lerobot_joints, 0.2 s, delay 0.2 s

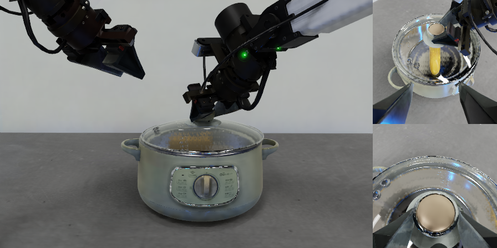R joints 39 87 65 -19 2 0, 356 -44 179, 60 42 -68, 57 -82 0, 46. L joints -44 61 66 -44 -1 0, 237 82 274, 55 -52 -65, -68 -73 1, 51. Camera -334 -15 334, 97 1 -24, 1 -100 0
{"right_j1.pos": 38.8, "right_j2.pos": 87.1, "right_j3.pos": 65.0, "right_j4.pos": -19.1, "right_j5.pos": 2.2, "right_j6.pos": 0.3, "right_grip.pos": 52, "left_j1.pos": -43.7, "left_j2.pos": 60.6, "left_j3.pos": 65.7, "left_j4.pos": -43.9, "left_j5.pos": -0.7, "left_j6.pos": 0.1, "left_grip.pos": 59}

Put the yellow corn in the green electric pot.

{"right_j1.pos": 38.8, "right_j2.pos": 87.1, "right_j3.pos": 65.0, "right_j4.pos": -19.4, "right_j5.pos": 2.4, "right_j6.pos": 0.0, "right_grip.pos": 73, "left_j1.pos": -43.7, "left_j2.pos": 60.6, "left_j3.pos": 65.7, "left_j4.pos": -43.9, "left_j5.pos": -0.7, "left_j6.pos": 0.1, "left_grip.pos": 60}
